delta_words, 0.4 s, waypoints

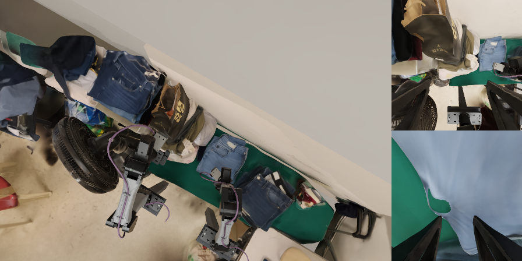R 166 1666 -104, 2 99 13, 74 -10 67, 49. L -168 1198 75, 24 89 38, 86 0 -52, 90. Camera 1698, 0 99 12, 100 0 0

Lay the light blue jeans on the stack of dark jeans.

R right 1 down 2 away 2 tipaway 0 close 49
